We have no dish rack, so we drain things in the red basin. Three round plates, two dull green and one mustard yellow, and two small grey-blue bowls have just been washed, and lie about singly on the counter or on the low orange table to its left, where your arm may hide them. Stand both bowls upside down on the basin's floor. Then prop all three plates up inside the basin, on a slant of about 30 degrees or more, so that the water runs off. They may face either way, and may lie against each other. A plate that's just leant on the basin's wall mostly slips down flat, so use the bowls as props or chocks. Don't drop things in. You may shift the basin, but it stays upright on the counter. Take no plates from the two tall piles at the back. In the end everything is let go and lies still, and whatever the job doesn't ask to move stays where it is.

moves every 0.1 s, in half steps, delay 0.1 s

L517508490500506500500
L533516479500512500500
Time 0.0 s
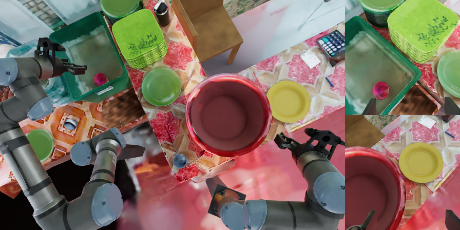C579 R587695260515589544594500466088 L377695337515589544594501465088

L568536454500526500500
L600554433500536500500
L626572409498548500500
L644586391498556500500
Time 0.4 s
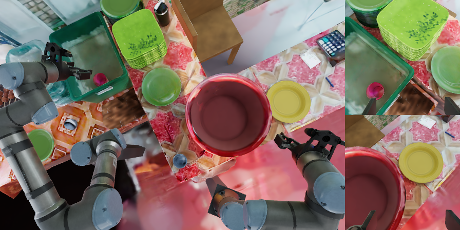C579 R587695260515589544594500466088 L384699333519589542590501457088

L652596379498562500500
L655602371500566500500
L653606367500570500500
L652608365500570500500
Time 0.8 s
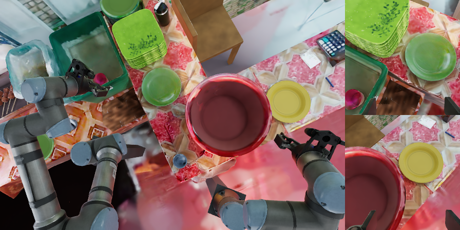C579 R587695260515589544594500466088 L402710319529589535577500436088

L648610362500572500500
L645610358500572500500
L640608351500572500500
L636608347500572502500
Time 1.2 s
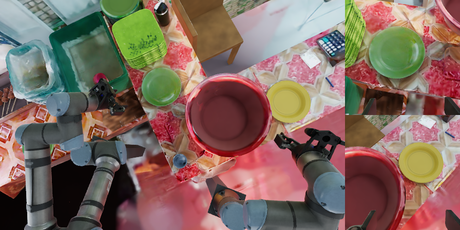C579 R587695260515589544594500466088 L420723303538589525555500416088

L631606342500572502500
L628604338500574502500
L626602337500574500500
L626598337500576500500
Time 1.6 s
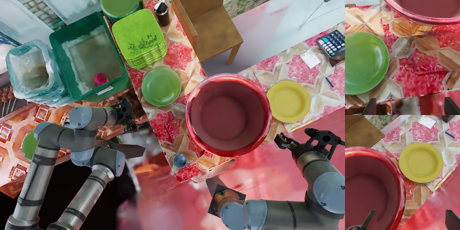C579 R587695260515589544594500466088 L436736285543589513527501404088

L626596337498576500500
L628594336498578500500
L628596336498576502500
L630598336500576502500
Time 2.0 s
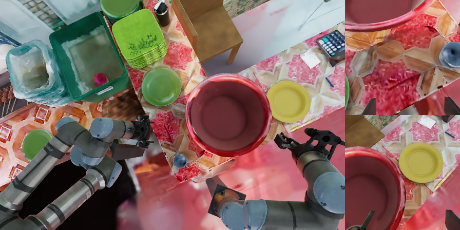C579 R587695260515589544594500466088 L452747266545589498496500400088

L621600341500570500500
L613600346500566500500
L591586370500552500500
L569572391500542500500
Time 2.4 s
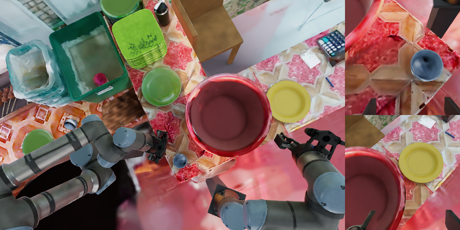C579 R587695260515589544594500466088 L467759247542590485467500406088

L546548427500528500500
L528530454500518500500
L515514476500510500500
L508506487
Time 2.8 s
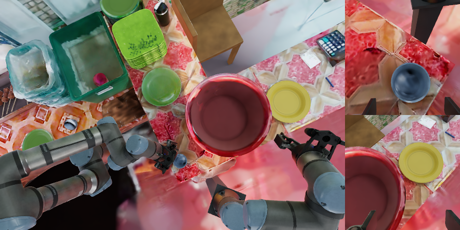C579 R587695260515589544594500466088 L473766237539590479454500411088

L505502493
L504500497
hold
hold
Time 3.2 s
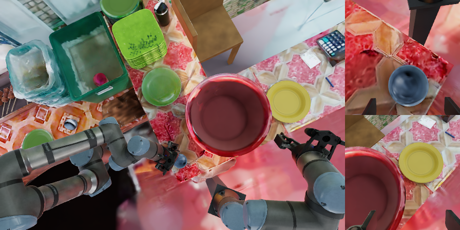C579 R587695260515589544594500466088 L474766236539590479452500412088

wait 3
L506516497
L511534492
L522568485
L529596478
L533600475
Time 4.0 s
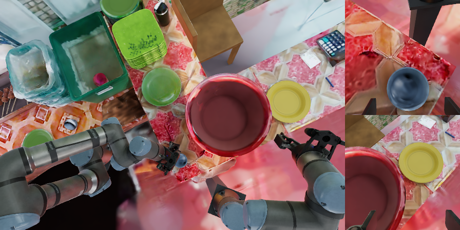C579 R587695260515589544594500466088 L476770235539590479452500412088

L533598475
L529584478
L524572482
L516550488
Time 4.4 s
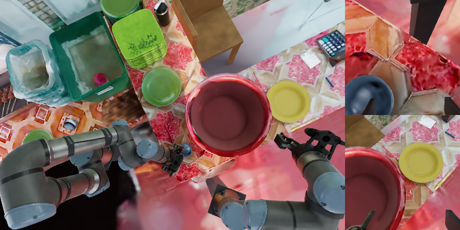C579 R587695260515589544594500466088 L480781232539590479452500412088

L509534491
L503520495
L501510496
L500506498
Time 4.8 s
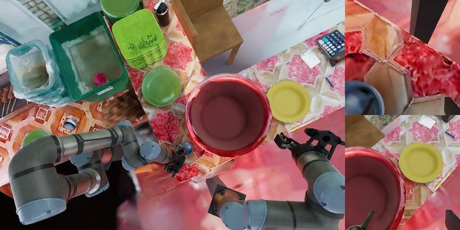C579 R587695260515589544594500466088 L482786231539590479452500412088

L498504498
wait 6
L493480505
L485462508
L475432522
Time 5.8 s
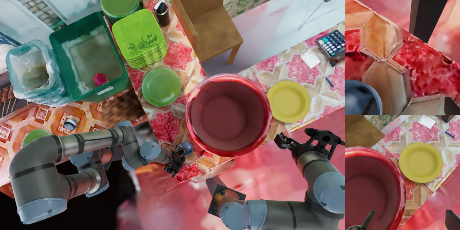C579 R587695260515589544594500466088 L481786231539590479452500412088

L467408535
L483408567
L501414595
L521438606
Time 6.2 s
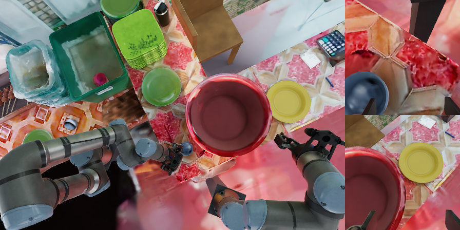C579 R587695260515589544594500466088 L478776236538590479452500412088

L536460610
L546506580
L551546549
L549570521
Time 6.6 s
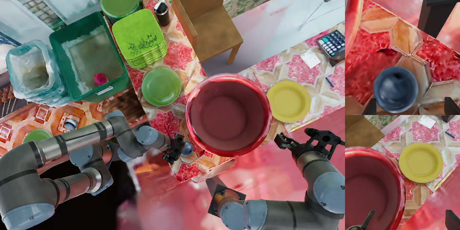C579 R587695260515589544594500466088 L482772247538590479452500412088

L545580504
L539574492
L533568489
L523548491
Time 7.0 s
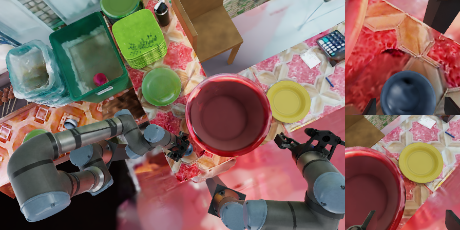C579 R587695260515589544594500466088 L487781248539590479452500412088

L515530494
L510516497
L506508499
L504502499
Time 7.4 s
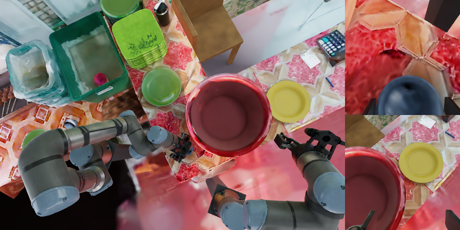C579 R587695260515589544594500466088 L489786247539590479452500412088

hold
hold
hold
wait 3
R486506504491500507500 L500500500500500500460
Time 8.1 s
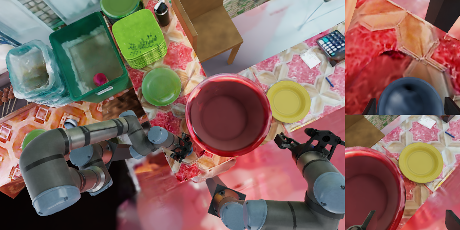C579 R587695260515589544594500466088 L490786247539590479452500412088

R475510508480500515500 L500500500500500500460
R443522514458500532500 L500500500500500500460
R420530518440500547500
R391540518424502561500 L489482492500500500460
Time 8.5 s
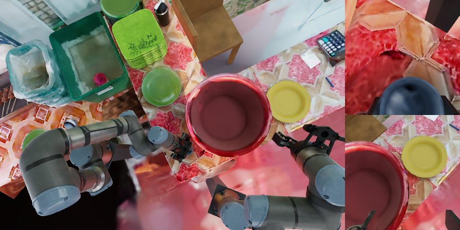C579 R583697261510593537594503466088 L490786247539590479452500412078

R373544514411504571500 L477464481500500500460
R358544512404508578500 L464436471507504493460
R350542509401512583500 L454414462516508488490
R346538508401516583500 L465406469540518470490
